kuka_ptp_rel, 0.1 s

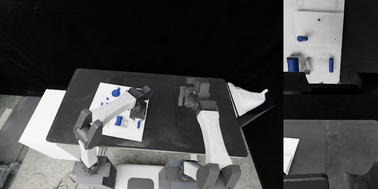R joints -1 72 70 -42 -1 0, 332 -250 207, 72 1 -69, 1 -100 0, 72. L joints -41 105 89 -65 -4 -35, 253 16 102, 17 -5 -98, -10 -99 3, 34. Camera -118 -5 913, 56 1 -83, 5 -100 3

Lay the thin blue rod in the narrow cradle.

L: PTP_REL {A1 -0.01, A2 -0.03, A3 0.10, A4 -0.12, A5 -0.02, A6 0.05}
